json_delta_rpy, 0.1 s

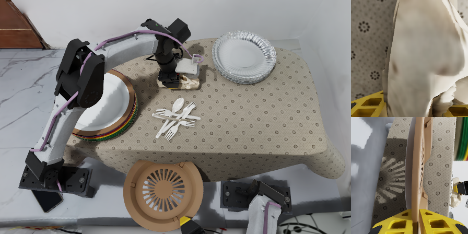R -85 -100 -39, 75 57 -33, 28 18 94, 6. L 379 -30 28, 2 -24 -97, -100 -2 -2, 31. Camera -113 -76 784, 42 4 -91, 9 -100 0

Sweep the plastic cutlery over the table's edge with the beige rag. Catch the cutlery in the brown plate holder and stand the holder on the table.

{"right": {"position": {"x": 4.0, "y": 1.1, "z": 0.1}, "rotation": {"roll": 0.3, "pitch": 0.2, "yaw": -0.5}, "grip": 0.00}, "left": {"position": {"x": -0.1, "y": 0.2, "z": 0.4}, "rotation": {"roll": -0.2, "pitch": -0.1, "yaw": 0.0}, "grip": 0.00}}
